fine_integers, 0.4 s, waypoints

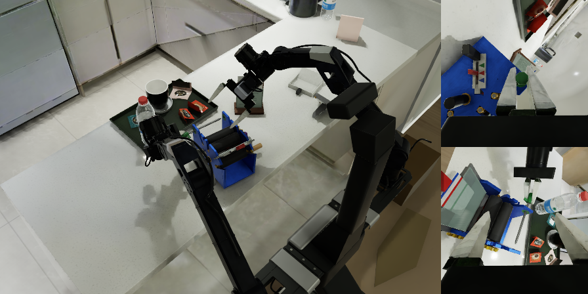R 462 -13 218, 19 80 -57, 84 17 52, 98. L 542 92 121, 39 -76 -52, 70 -12 70, 15. Camera -235 649 1148, 48 -45 -75, -69 -73 0
46183,-1262,21753,-13574,-21657,-12610,9794,54249,9240,12119,18179,10942,-766,1488

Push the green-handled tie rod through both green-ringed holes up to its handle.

46185,-1262,21743,-13607,-21649,-12685,9900,54006,7969,12134,18199,10910,-730,0
